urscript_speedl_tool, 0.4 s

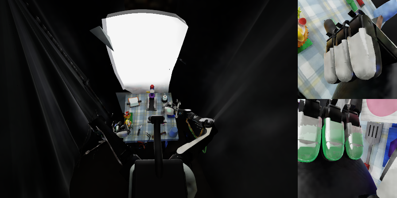R 195 1184 706, -2 78 62, 100 -1 4, 60, tips 47 120 71, 59 39 84, 27 85 -5, 45 78 -12, 57 80 -32. L -205 1162 495, 16 65 74, 98 0 -21, 81, tips 32 -127 75, 38 -22 85, 18 -76 6, 34 -76 -8, 49 -75 -21. Camera 1256, 0 84 55, 100 0 0

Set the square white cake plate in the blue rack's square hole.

speedl(in_tool([-0.016, 0.026, 0.035, 0.01, 0.00, 0.00]), a=5) # right
rq_move(129) # right
set_thumb([0.000, 0.000, 0.000]) # right
set_index([0.000, 0.000, 0.000]) # right
set_middle([0.000, 0.000, 0.000]) # right
set_ring([0.000, 0.000, 0.000]) # right
set_little([0.000, 0.000, 0.000]) # right
speedl(in_tool([0.000, 0.000, 0.000, 0.00, 0.00, 0.00]), a=5) # left
rq_move(24) # left
set_thumb([0.000, 0.000, 0.000]) # left
set_index([0.000, 0.000, 0.000]) # left
set_middle([0.000, 0.000, 0.000]) # left
set_ring([0.000, 0.000, 0.000]) # left
set_little([0.000, 0.000, 0.000]) # left
